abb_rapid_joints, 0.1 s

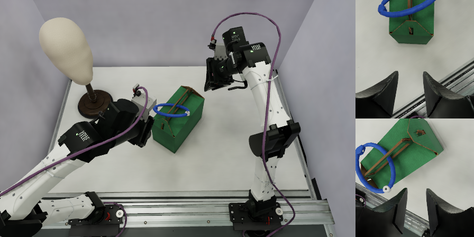R joints 16 116 138 -82 -17 7, 401 -131 285, 38 42 -83, 30 -90 -32, 30. L joints -49 64 78 -55 -11 -10, 212 103 289, 64 -42 -65, -56 -83 -1, 39. Camera -154 3 952, 53 -1 -85, -1 -100 1
T_ROB_R: MoveAbsJ [15.7,116.2,137.7,-81.6,-17.2,7.4], vmax, fine, tool0;
T_ROB_R: g_MoveTo 29.9;
T_ROB_L: MoveAbsJ [-49.3,64.4,78.5,-55.1,-11.0,-9.7], vmax, fine, tool0;
T_ROB_L: g_MoveTo 39.4;

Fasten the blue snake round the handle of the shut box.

T_ROB_R: MoveAbsJ [15.6,116.4,138.2,-81.8,-17.0,7.5], vmax, fine, tool0;
T_ROB_L: MoveAbsJ [-49.0,64.3,78.9,-55.6,-10.5,-9.8], vmax, fine, tool0;
T_ROB_L: g_MoveTo 40.0;
